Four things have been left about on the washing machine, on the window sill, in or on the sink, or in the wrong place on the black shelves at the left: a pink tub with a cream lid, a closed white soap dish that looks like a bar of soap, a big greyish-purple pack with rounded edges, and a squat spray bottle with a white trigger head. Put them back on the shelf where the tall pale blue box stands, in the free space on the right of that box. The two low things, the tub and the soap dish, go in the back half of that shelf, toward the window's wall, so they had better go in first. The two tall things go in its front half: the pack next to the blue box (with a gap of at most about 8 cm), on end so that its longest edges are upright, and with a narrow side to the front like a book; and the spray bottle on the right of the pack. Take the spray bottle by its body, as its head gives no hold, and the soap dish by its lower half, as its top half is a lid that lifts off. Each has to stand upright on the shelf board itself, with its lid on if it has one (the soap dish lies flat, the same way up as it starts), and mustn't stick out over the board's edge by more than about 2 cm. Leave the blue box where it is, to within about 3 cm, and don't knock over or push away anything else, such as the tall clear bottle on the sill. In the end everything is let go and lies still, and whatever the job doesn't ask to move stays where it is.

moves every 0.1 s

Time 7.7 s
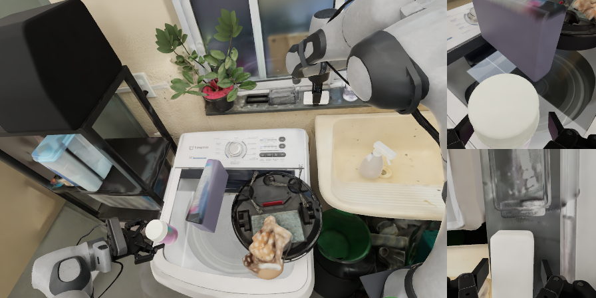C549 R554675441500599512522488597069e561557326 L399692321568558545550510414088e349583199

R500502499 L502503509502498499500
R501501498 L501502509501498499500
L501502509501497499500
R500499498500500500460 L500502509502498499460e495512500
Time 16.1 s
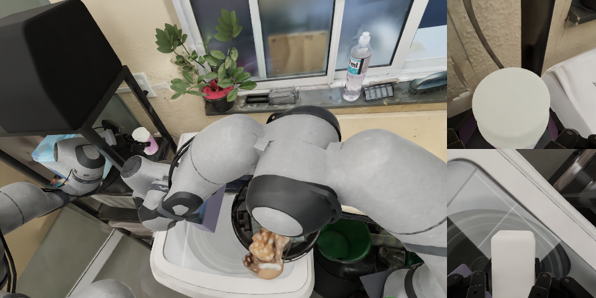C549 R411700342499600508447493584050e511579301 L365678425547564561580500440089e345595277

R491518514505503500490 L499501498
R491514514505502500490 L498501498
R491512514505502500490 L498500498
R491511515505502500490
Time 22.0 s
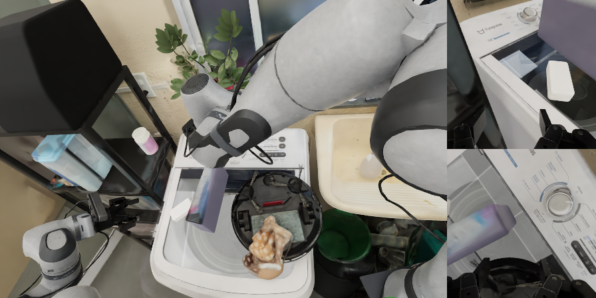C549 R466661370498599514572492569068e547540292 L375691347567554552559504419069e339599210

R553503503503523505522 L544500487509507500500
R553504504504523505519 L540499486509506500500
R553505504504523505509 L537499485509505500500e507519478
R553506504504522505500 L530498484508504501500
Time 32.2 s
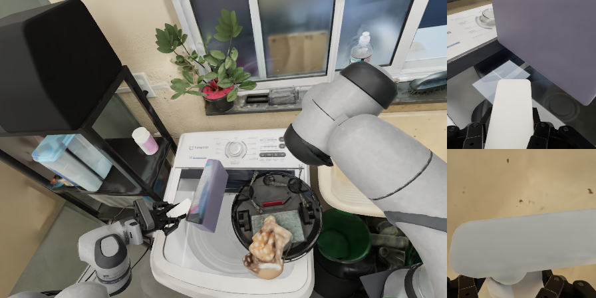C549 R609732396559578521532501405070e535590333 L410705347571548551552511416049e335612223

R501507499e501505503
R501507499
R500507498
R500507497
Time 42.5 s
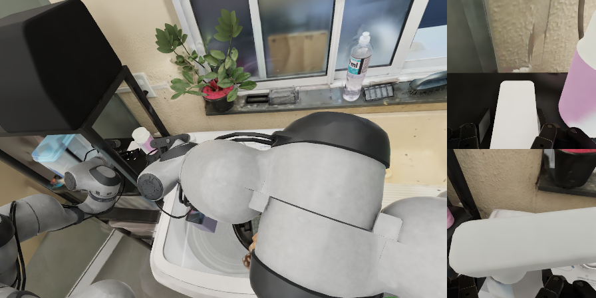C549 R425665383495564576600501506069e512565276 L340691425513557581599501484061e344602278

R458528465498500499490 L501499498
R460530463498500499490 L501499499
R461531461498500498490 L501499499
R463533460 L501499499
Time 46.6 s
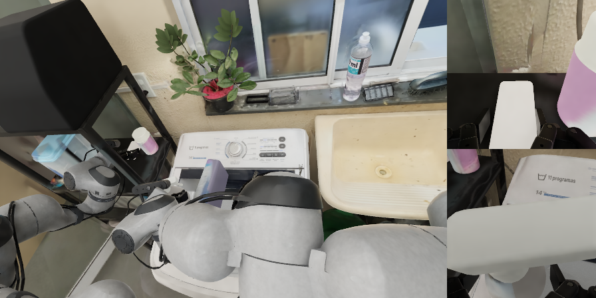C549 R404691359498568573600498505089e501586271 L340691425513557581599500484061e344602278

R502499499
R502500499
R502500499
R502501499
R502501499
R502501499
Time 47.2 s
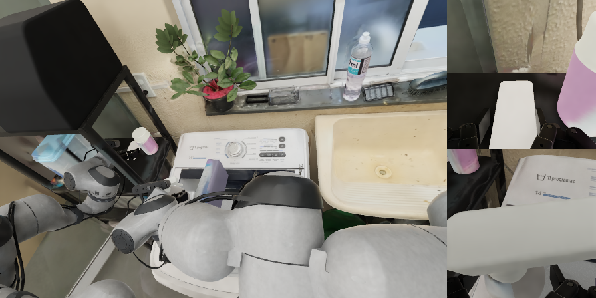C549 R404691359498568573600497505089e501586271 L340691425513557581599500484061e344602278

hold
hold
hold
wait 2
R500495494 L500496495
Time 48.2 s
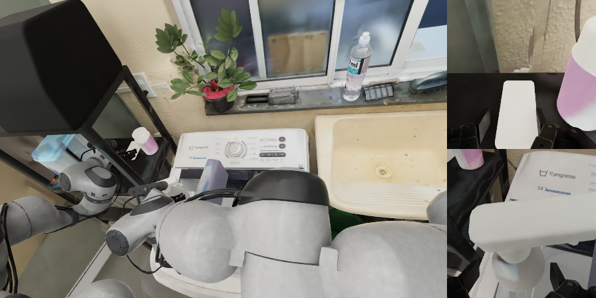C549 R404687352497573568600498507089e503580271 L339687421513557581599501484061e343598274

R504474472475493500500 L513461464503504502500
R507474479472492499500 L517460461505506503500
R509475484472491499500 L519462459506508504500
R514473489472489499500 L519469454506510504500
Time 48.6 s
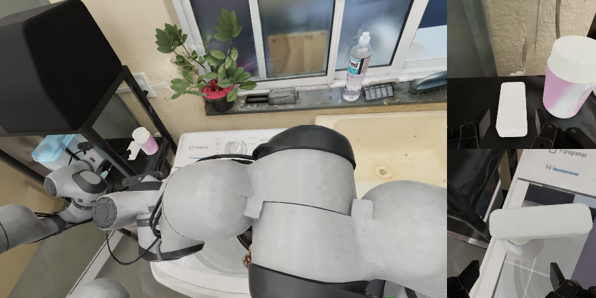C549 R404679344493588546599500514089e510568278 L341677412516556582598502480061e340591263

R519472492473489498500 L517476450506512504500
R528472498476489497500 L515486448506514503500
R535471502478489497500 L513491448507515502500
R542475508483490497500 L512494451509515501500
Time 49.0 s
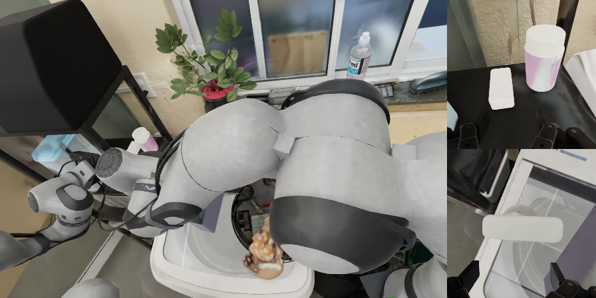C549 R410670342490597522597504525089e520559287 L342676396525556579595503468061e337591246

R546478513486491498500 L513495455510514500500
R549483516491493498500 L516493459512514499500
R551486517493494499500 L518491462513514499500
R552489518496496499500 L521488464513514499528
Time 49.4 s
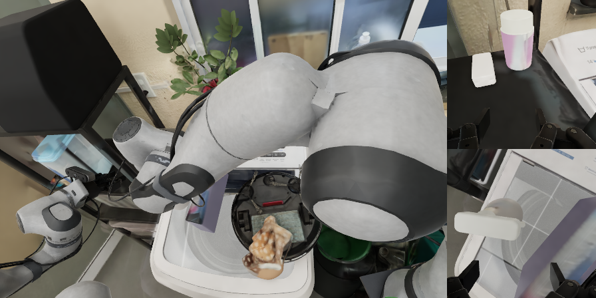C549 R423664345491599512594505533089e529551291 L345680380537554576590502456062e335598228

R552490518497497500500 L522486465514513499528
R552490519499498501500 L524484466514513499526
R551491519500498502500 L526484467514512500516
R550491519502499503500 L529484470513511500506
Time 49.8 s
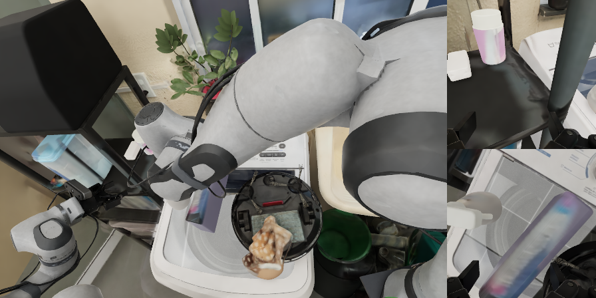C549 R438661347492599510593504537089e538544290 L351681367548549573583501445089e337605213

R550492519503499504500 L532484472513511500500
R550493519504500504500 L535486474513511500500
R551493519506501504500 L537488476512510500500
R552494519507501504500 L539490479512510501500e514516473
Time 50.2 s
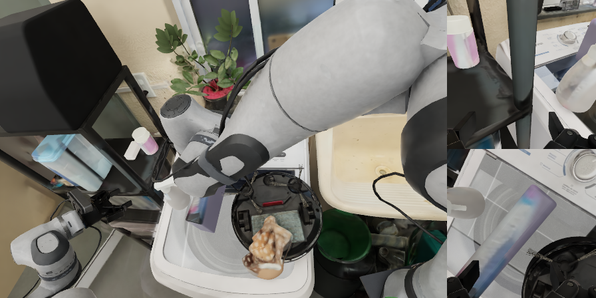C549 R452659349491599512592504538089e548538286 L361682356557543569577501436089e341609203

R553494519509502503500 L541492482512509501500e512513478
R553494519510502503500 L544492486512510500500
R553494519510502504500 L545491488511510499500
R552494518510503504500 L544490489511509499500
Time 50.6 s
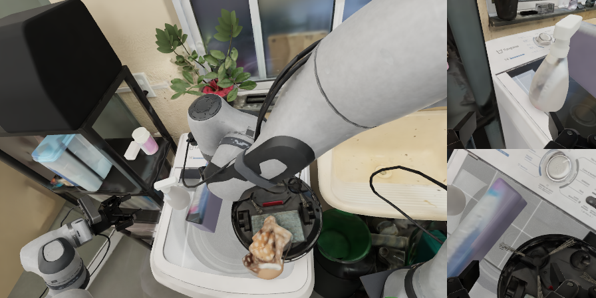C549 R467659351490598519592502540089e558534282 L374684349566540564569503428089e343611199

R552494518510504505500 L542489490511508499500
R552493518511504505500 L536487490510506499500e508505487
R551493517510504505500 L531486489510505500500e508502487
R551491516510504505500 L523485490509503500500
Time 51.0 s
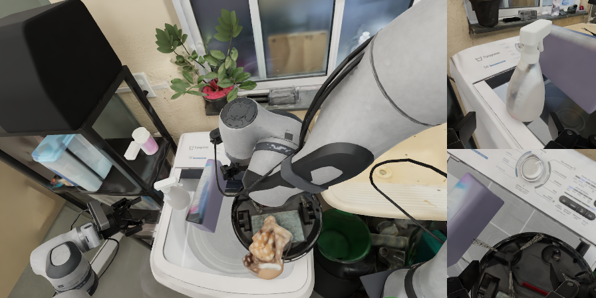C549 R482659352489596527592499540089e568531277 L385684345571535561564503423089e344612197

R550490516509504506500 L518487489508502501500
R549487516508504506500 L511488490506500502500
R549485515507504506500e535498474 L507488492506500503500e508492489
R547483515506503505500e535499471 L504489496506500503500
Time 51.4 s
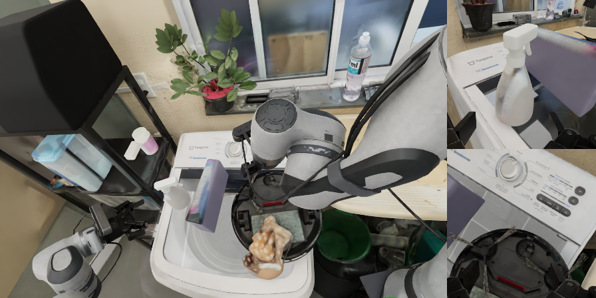C549 R497658353488594533592499538089e578530272 L388683341572533561563504423089e346611194

R543482514505503504500 L502490500505500503500
R532483513505501504500 L500490502505500503500
R526483512504501503500 L500490503505500503500
R522484513504500503500 L500490504505499503500
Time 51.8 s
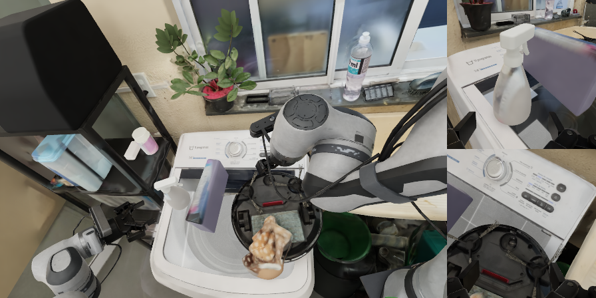C549 R507655353487593535593499537089e586530264 L389683340572534560563504422089e346610194

R521486514503501503500 L500490504506499503500
R517488515503501502500 L499490505505499502500e500493500
R515488515503501502500 L498492504504499502500e500493501
R513489515502501502500 L497495503
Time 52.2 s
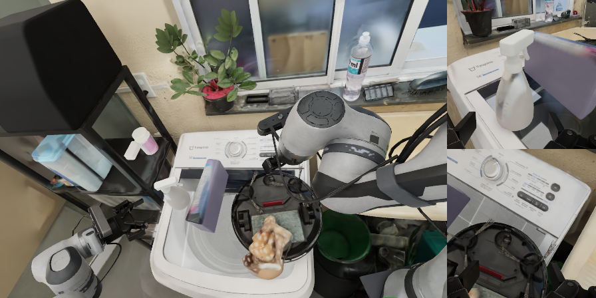C549 R511653353486592536593500537089e591531261 L389680341572532562563509423089e346609193

R513489516 L498498501
R513489516
R512490516
R511490515
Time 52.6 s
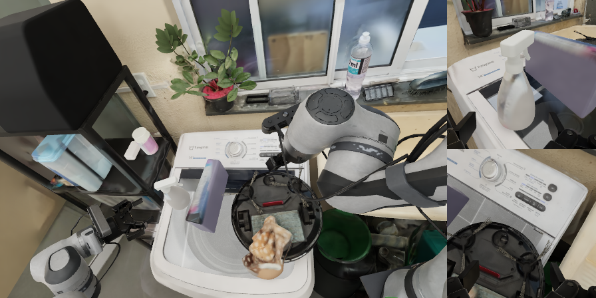C549 R514652353485592536593500538089e593532259 L389680341571532562563510423089e346608194

R511490515
R511491515
R509491515
R508492515
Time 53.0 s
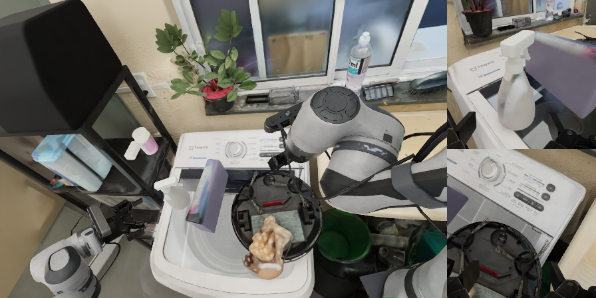C549 R515652353484592536592501538089e595532258 L389680341571532562563510423089e346608194

R507492515
R506493515
R506493515
R505493514
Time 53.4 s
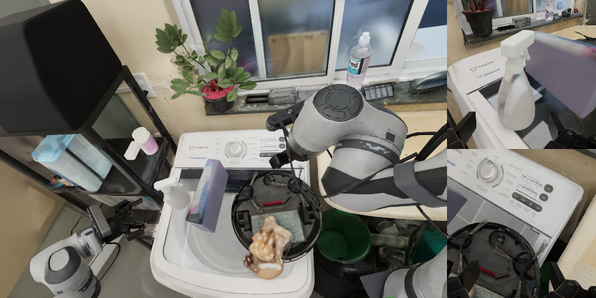C549 R516651354484592537593501537089e595532258 L389680341571532562563510423089e346608194

R502494512
R500496508
R499498504
R499501502
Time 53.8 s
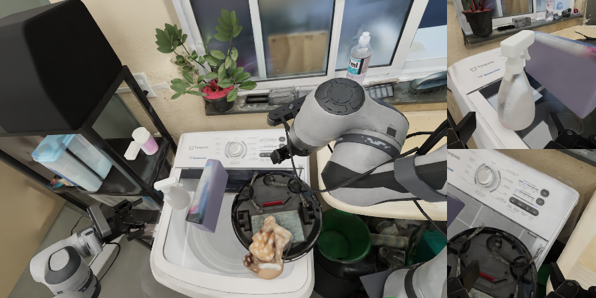C549 R517649356484591538593501536089e595532258 L389680341571532562563510423089e346608194

R499502501
R499502500
R499502500
R499502500
R499502500
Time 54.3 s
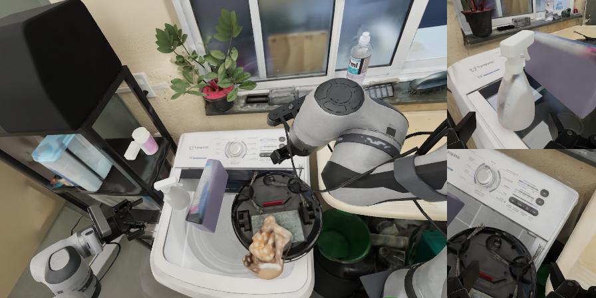C549 R517650357485591538593500537089e595532258 L389680341571532562563510423089e346608194

R499502500
hold
hold
hold
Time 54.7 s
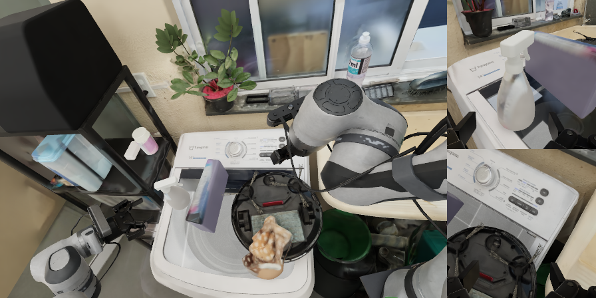C549 R517650357485592537593500537089e595532258 L389680341571532562563510423089e346608194

hold
hold
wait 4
L504502504
L508504508
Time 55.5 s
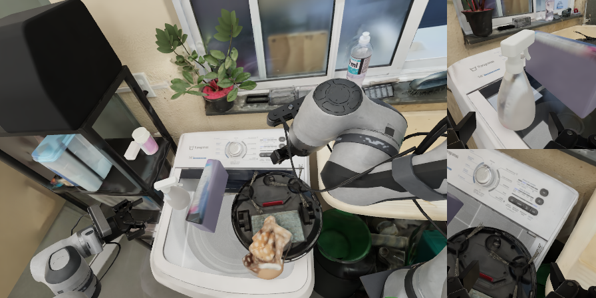C549 R517650357485592537593500536089e595532258 L389680341571533562563510423089e346608195

L515507515
L520509520
L523510523
L524509524
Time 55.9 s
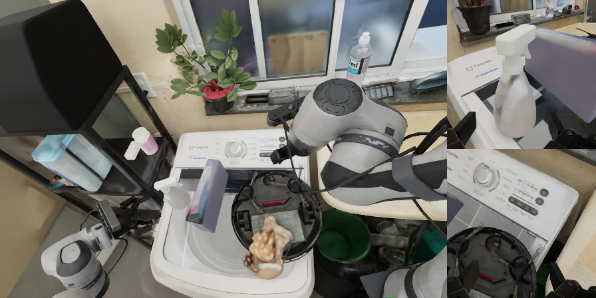C549 R517650357485592537593500536089e595532258 L394683346571533562563510423089e342609201

L522509524
L520508522e487513527
L518507521e489512526
L517507519
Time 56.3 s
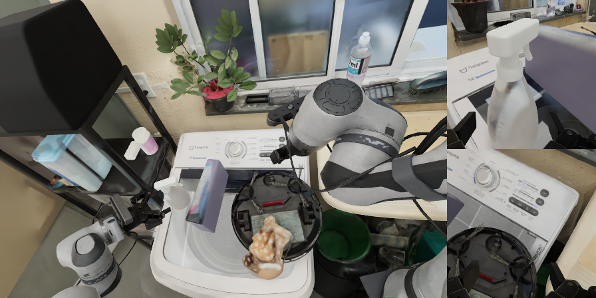C549 R517650357485591538593500536089e595532258 L401686352571533562563509423089e338612210

L515506518
L513506516
L509503512
L508502511
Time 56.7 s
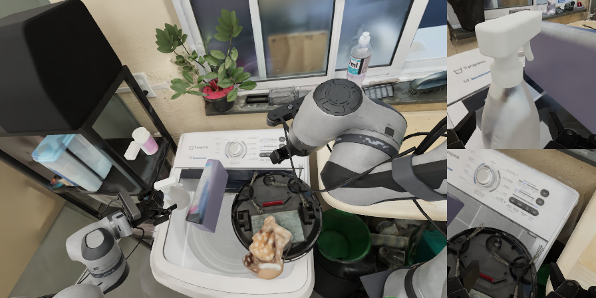C549 R517650357485591538593500536089e595532258 L405689355571534561562509422089e336614216

L507502510
L507501510
L505501508
L505500508e498505509
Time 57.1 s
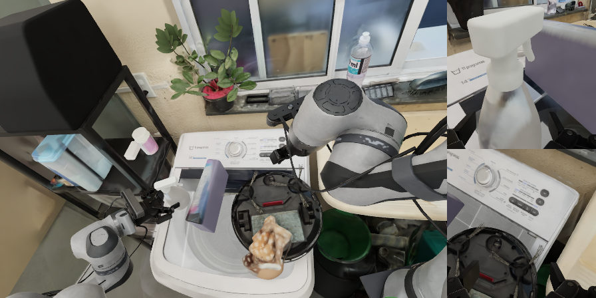C549 R517650357485591538593500536089e595532258 L407690357571534561562509422089e336615219

L505500509e498504509
L505500508
L505499508
L503499507
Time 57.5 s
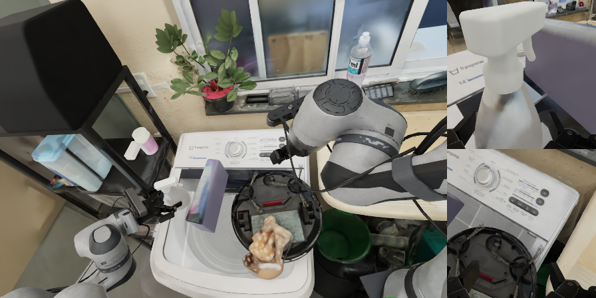C549 R517650357485591538593500536089e595532258 L409691358571534561563509422089e335615221

L501498506
L500497505
L500497504
L500496504
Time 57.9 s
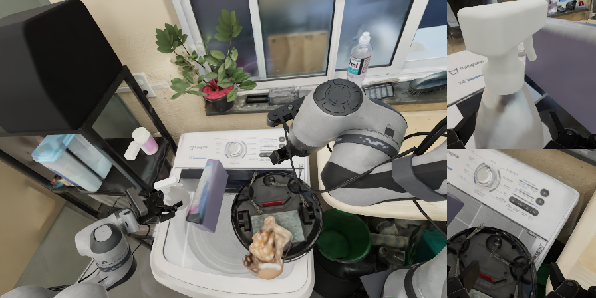C549 R517650357485591538593500536089e595532258 L409691359571534561562509422089e335615222

L500497503501499499460
L500497503501499499460
L500497502501499500460
L500498500501500500460
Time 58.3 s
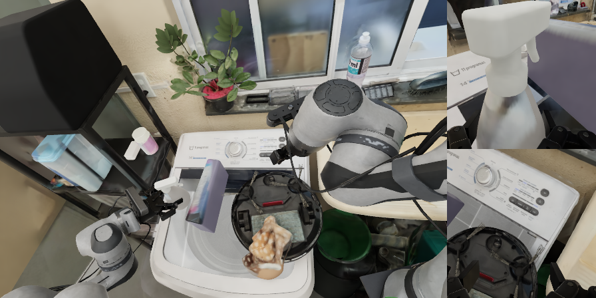C549 R517650357485591538593500536089e595532258 L409690360571533562563509423076e335616222

L500498500500500500460
L500498500500500500460
hold
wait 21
L499493498
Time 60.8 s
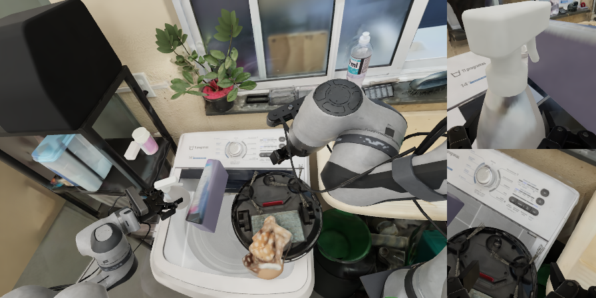C549 R517650357485591538593500536089e595532258 L409690360571533562563509423076e335616222

L497487498
L489480492
L482476486
L473479478498501500490
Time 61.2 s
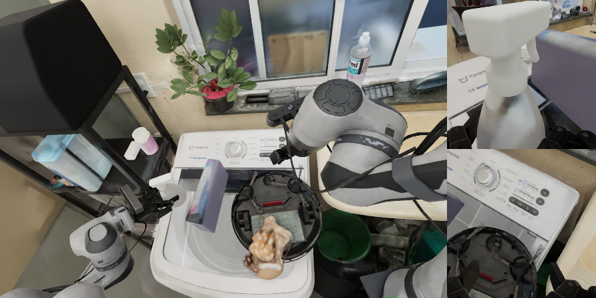C549 R517650357485591538593500536089e595532258 L406684360570531564564510424076e336614218

L466483472497501500490
L462488470496501500490
L461491471496501500490
L461493474497501500490
